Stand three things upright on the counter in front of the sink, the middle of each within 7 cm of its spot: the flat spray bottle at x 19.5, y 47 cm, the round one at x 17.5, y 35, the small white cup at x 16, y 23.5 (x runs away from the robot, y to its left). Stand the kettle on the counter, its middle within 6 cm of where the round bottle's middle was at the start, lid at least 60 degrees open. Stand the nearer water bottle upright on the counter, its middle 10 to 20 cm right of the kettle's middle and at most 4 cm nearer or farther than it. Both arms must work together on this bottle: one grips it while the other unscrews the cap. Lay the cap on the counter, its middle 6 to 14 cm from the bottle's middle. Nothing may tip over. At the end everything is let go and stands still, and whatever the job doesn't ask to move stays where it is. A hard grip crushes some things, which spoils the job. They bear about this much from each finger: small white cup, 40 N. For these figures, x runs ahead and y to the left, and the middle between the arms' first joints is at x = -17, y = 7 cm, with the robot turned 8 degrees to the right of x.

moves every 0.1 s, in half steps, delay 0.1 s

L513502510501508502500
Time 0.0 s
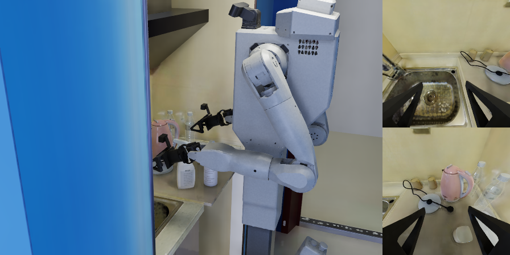C520 R502684769415538537541502591089e645670700 L455684654415538537541501591089e603670595

R502500506 L524504521502516504500
R502500506 L541510531502528506500
R502500506 L552516537500534506500
R502498504e509498518 L557518539500536506500
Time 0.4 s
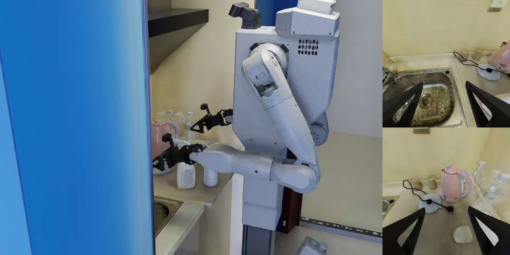C520 R502684769416538538541502591089e646670701 L463684662422533554557500582089e604667589

R502498506e511498521 L559518543502538506500
L536514524499524503500
L532514521500522504500
L545512536504530505500
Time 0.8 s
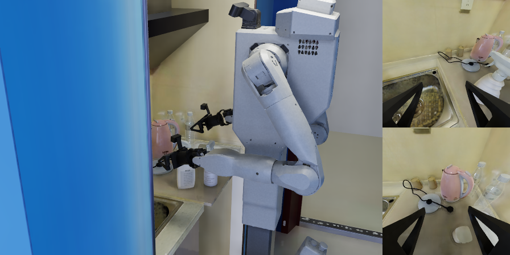C520 R502684769415538537541501591089e646670703 L470686668431530566570500572089e603665580

L537512526502524504500
L537516522499524503500
L546514533504530505500
L534512525502524504500
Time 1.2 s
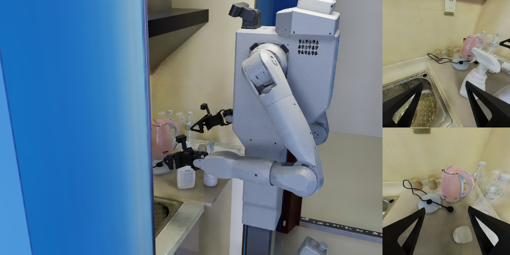C520 R502684769415538537541502591089e646670703 L479688676446526580583500556089e601664575

L530514520501520502500
L529508525502522504500
Re506498510 L532506526504524505500
Re506498510 L517506515502514504500
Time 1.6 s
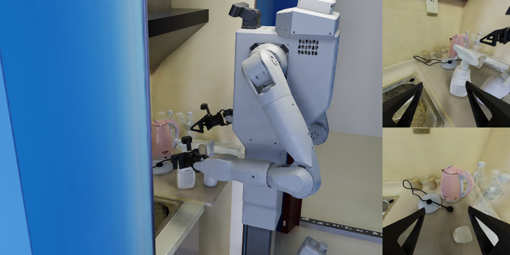C520 R502684770416538538541502591089e646670703 L487690682459523588591499542089e597663571

L512508508501512502500
L516506513501512502500
L516506513501514502500
L513504510501510502500
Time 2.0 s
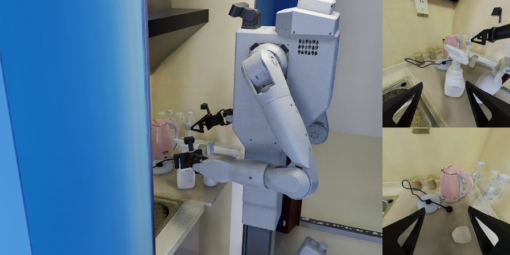C520 R502684770416538538541501591089e647670704 L489691684465522591593499536089e595663569

L509504507501508502500
L512504508501508502500
L512504508501510502500
L509504507501508502500
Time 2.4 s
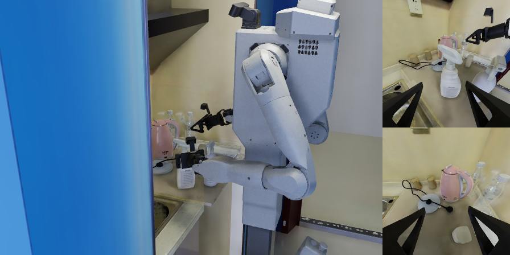C520 R502684770416538537541501591089e647670704 L492691686470521593595499531089e593663569

L503502503501506502500
hold
hold
hold
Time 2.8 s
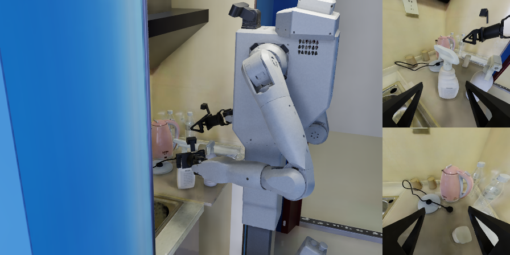C520 R502684770416538538541501591089e647670704 L492691687472520594596499528089e592664568

hold
hold
hold
hold
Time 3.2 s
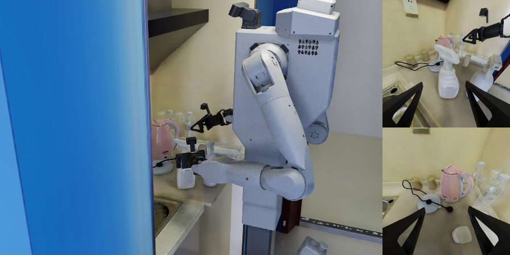C520 R502684770416538538541501591089e647670704 L492692687473520594596500528089e591664569

hold
L500510517
L499518535500498500500
L495524556
L489524567
L487516553
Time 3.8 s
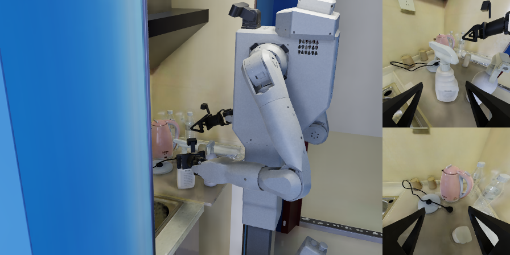C520 R502684770416538538541501591089e647670704 L493696696473520594596500528089e589667574

L482512542
L482516540
L482516540
L485512538
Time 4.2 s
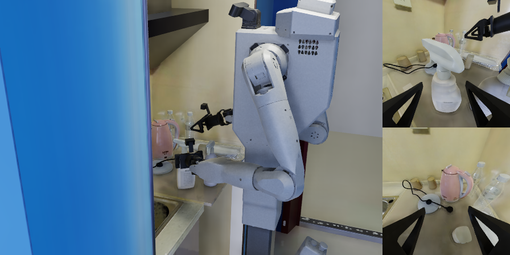C520 R502684770416538538541501591089e647670704 L490700704473520594596500528089e586671581

L492506523500498500460
L495500509500498500460
L500500500499498498460
L500500500499498498460
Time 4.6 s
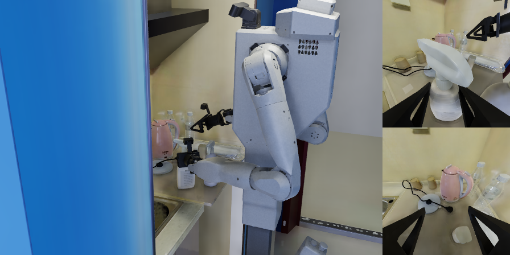C520 R502684770416538538541501591089e647670704 L489700707472520594596500528055e585673584

L502502499499500498460
L502504499499500498460
L502488499
L502470499
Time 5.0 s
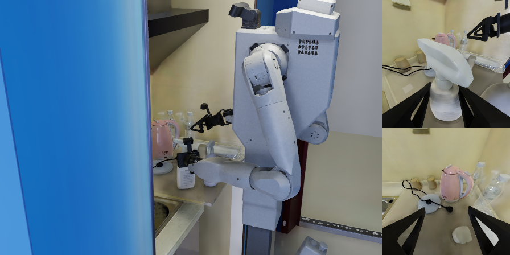C520 R502684770416538538541501591089e647670704 L489700707472520594596500529055e585672584

L503456501
L499442503
L496454502
L496472500
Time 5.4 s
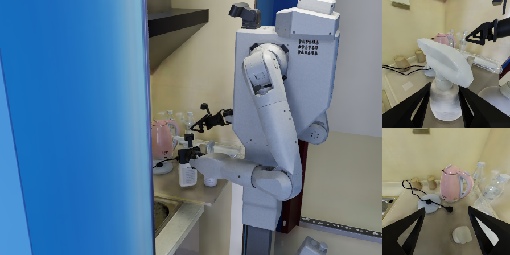C520 R502684770416538538541501591089e647670704 L490694707472522593596499529055e586672583

L497490499
L498490501
L498490501
L498490501
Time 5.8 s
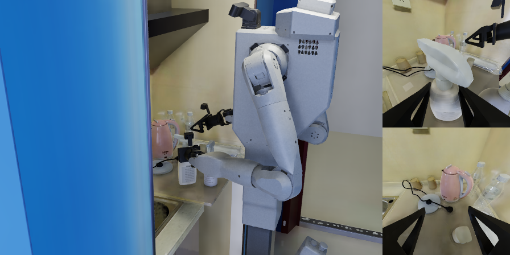C520 R502684770416538538541501591089e647670704 L490694707472522593596499529055e586672583

L498490501
L498490501
L498494501
L498496501
hold
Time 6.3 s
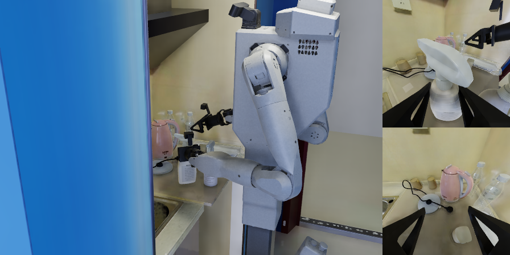C520 R502684770416538538541501591089e647670704 L490693707472521594596499529055e586672583

hold
L494500474500494500490
L487500447500488500490
L487504425498486501490
L495512424497486499490
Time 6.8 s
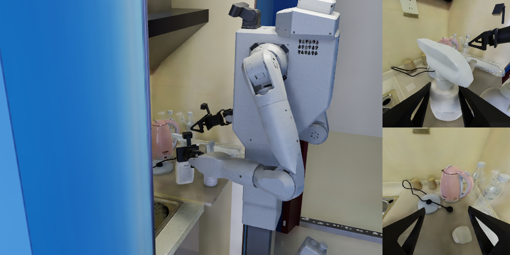C520 R502684770416538538541501591089e647670704 L486691698466520592594500535055e589670580

L500508442499488498490
L497506441499488498490
L493504434500488500490
L491502426500486500490
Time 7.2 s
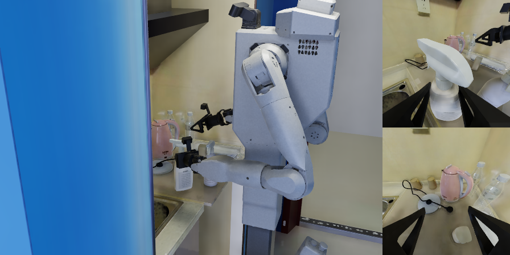C520 R502684770416538538541501591089e647670704 L484692686458520589590500543055e595666575

L496508452497490499490
L502508456499492498490
L495502446501488497490
L490502427499486498490
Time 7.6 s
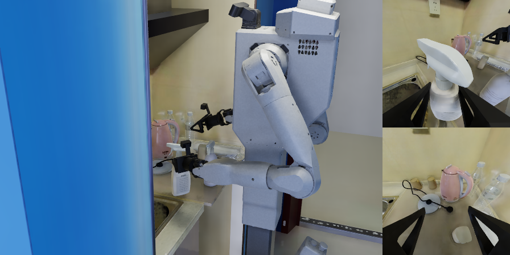C520 R502684770416538538541501591089e647670704 L482692675452520585587499549055e599662571

L494508448497490499490
L502508456499492498490
L497502445502488499490
L491504426500484500490
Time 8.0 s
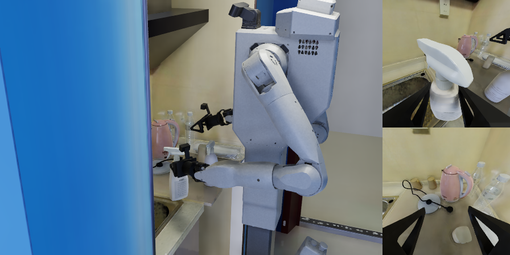C520 R502684770416538538541501591089e647670704 L480692663445520581583499556055e603659568

L494510448497490499490
L500508457499492498490
L493504447502488499490
L490504427499484498490
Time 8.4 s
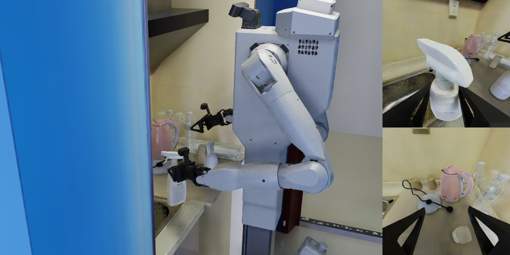C520 R502684770416538538541501591089e647670704 L477692652439520577578500562055e607656566

L497510450498490496490
L499510455499492498490
L494506442500488500490e528492515
L489506425500484500490e532492519
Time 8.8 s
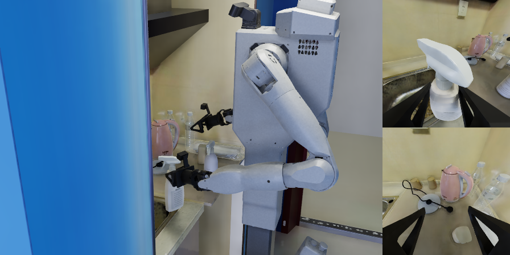C520 R502684770416538538541501591089e647670704 L475692641434520572574500568055e610653566

L494510448499486498490
L500510457500490496490
L497506445501490497490
L490506422499484498490e525498524
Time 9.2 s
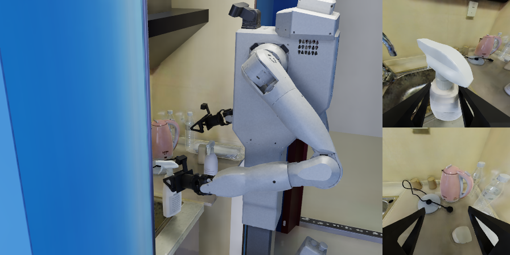C520 R502684770416538538541501591089e647670704 L473692630428520567568499574055e614652568

L493510445497488499490e522506532
L499514455501490497490
L497510451501490497490
L488506427499484498490e514506529
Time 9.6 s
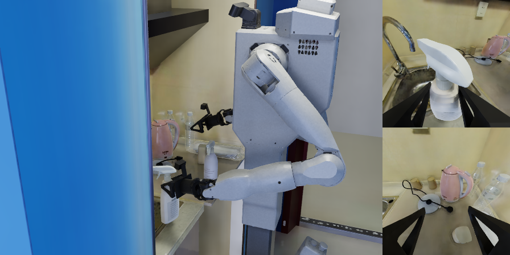C520 R502684770416538538541501591089e647670704 L470693616422521559561500580055e617653573

L490504444497488499490e512510536
L496510454501488497490
L496512454503488497490
L489508431501484497490
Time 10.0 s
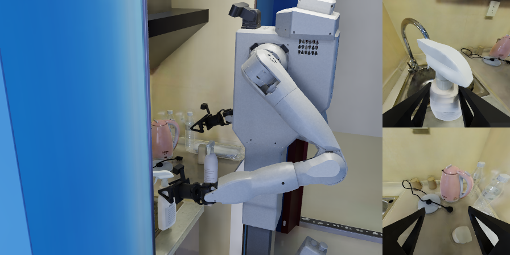C520 R502684770416538538541501591089e647670704 L469693608419521554555499583055e619654576

L483508416497482499490e500518537
L489512431499486498490e499524546
L492514449502488499490
L498528473503492497490
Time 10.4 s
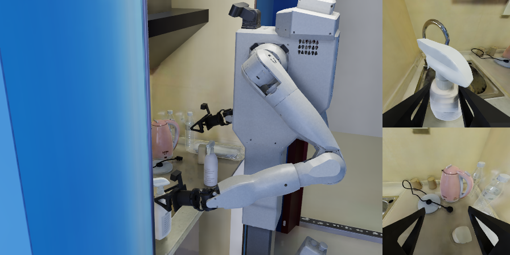C520 R502684770416538538541501591089e647670704 L466694592413521544545500589055e618657581

L497532482e492518527
L498530484e490520534
L497524486501496502490
L500518496
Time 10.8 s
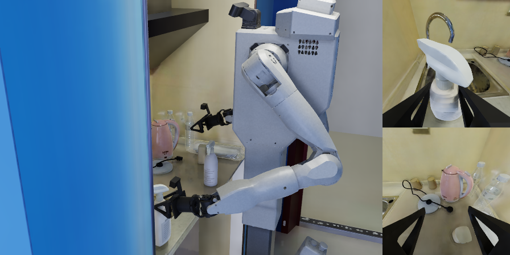C520 R502684770416538538541501591089e647670704 L465699590412521543544499590055e617659585

L501516497
L502516499
L502520499
L502520499e497508519
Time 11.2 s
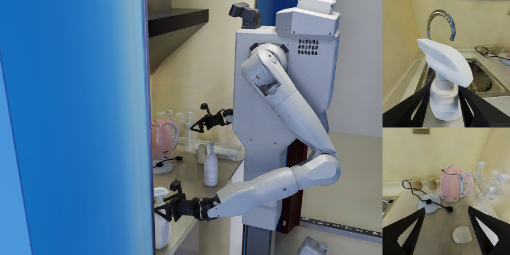C520 R502684770416538538541501591089e647670704 L465701589412521542543500590055e616660587

L502520499e495510519
L500518500
L504516498500498496534
L506514498498498496534
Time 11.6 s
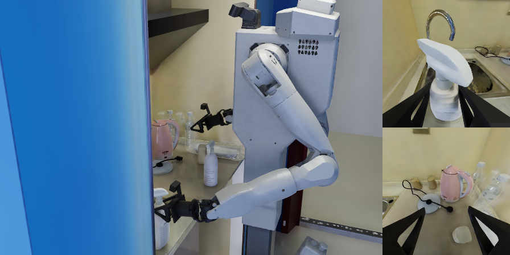C520 R502684770416538538541501591089e647670704 L464701589412519543544500590058e615662588

L506514500498498496530
L506516500500500496509
L506516498
L503510497
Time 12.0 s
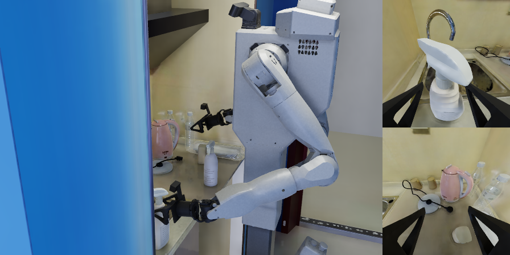C520 R502684770416538538541501591089e647670704 L465702589412520543544500590087e615662589

L504506498
L502504499
hold
hold
hold
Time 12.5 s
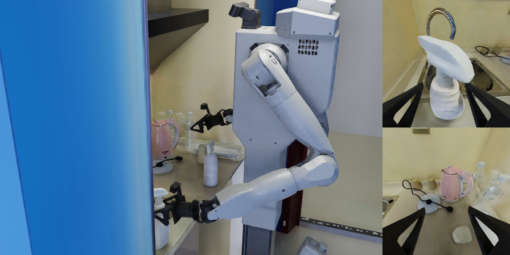C520 R502684770416538538541501591089e647670704 L465703589412520543544500590087e616661588

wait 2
L521494489
L542490481
L563490470
L571486467
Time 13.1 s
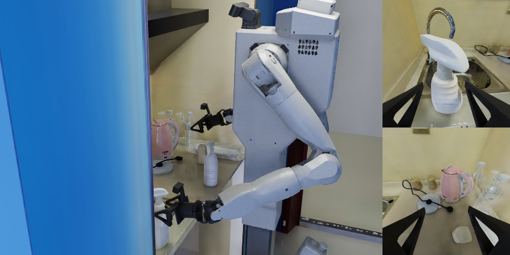C520 R502684770416538538541501591089e647670704 L471702586412521543544500590087e620658588

L563488474
L555490493500504500500e537476517
L551492509500508500500e532482519
L538492541501516502500
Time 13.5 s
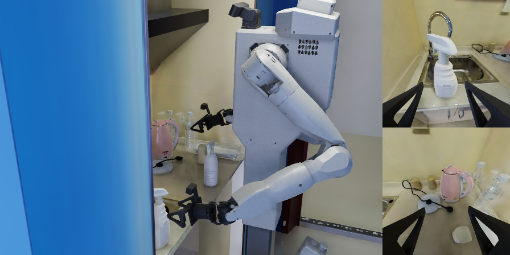C520 R502684770416538538541501591089e647670704 L483700584414521546547499588087e628653589

L527498562501522502500
L516502556501520502500
L509498555499520503500e496506506
L511498565499522503500e494508507
